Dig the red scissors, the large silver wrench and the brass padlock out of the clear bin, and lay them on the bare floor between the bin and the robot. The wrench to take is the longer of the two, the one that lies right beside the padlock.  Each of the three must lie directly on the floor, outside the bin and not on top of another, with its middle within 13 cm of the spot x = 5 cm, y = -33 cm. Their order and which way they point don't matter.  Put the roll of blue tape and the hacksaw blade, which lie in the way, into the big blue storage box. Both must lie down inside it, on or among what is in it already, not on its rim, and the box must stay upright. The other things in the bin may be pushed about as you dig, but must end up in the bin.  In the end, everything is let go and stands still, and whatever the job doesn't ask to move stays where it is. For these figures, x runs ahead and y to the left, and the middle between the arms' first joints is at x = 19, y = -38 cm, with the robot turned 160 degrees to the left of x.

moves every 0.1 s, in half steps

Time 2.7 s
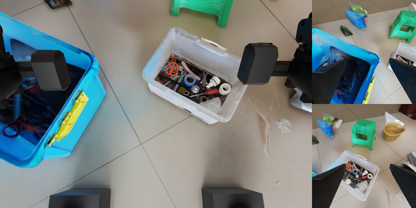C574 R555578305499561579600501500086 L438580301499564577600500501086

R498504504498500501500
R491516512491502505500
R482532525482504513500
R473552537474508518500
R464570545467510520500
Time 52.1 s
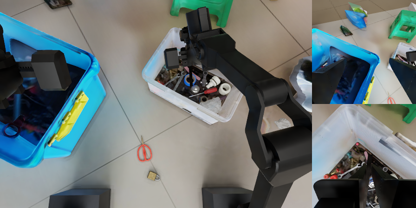C574 R527651340498589545599497510007 L438580301499564577600500501086

R542500500508556502494
R538500501508550502494
R529500499508542502494
R522498498507532500494
R515498498504520500494
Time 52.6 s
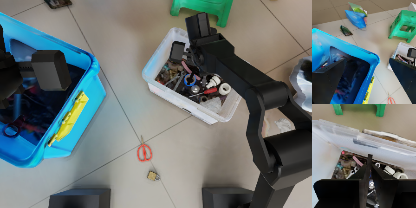C574 R535650340515586549597498474007 L438580301499564577600500501086

R507498500503508501494
hold
hold
hold
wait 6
R498532504
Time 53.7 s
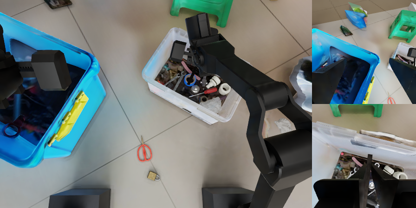C574 R536651340516586549596498472007 L438580301499564577600500501086

R497604511500506500494
R500664504497510499494
R503646493497508499494
R501568495
R503514501
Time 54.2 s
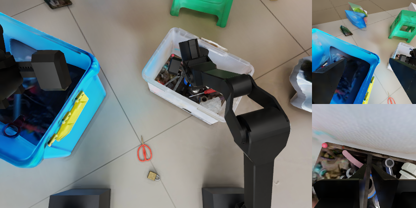C574 R536677340518586548595498468007 L438580301499564577600500501086

hold
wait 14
R499500498500500500524
R499500498500500500524
R501502497500500500521
R500498500
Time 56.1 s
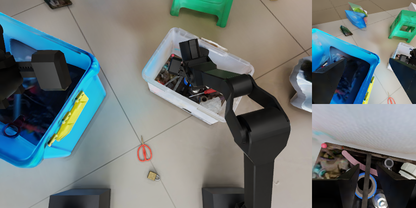C574 R536677340518586548595498468031 L438580301499564577600500501086

hold
hold
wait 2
R496488498
R495478496
R495472496
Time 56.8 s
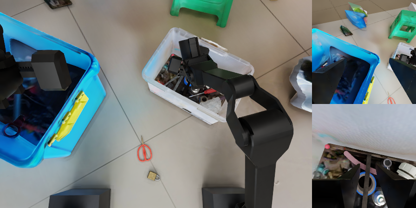C574 R535674339518586548595498468030 L438580301499564577600500501086

R495474496
R496484498
hold
hold
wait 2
R496502498497502502500
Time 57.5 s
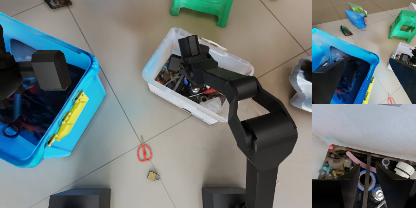C574 R535671339518586548595498468030 L438580301499564577600500501086

R485510490490504506500
R470514485482508513500
R460516475474514515500
R455514468468518517500
R454512462467518515500
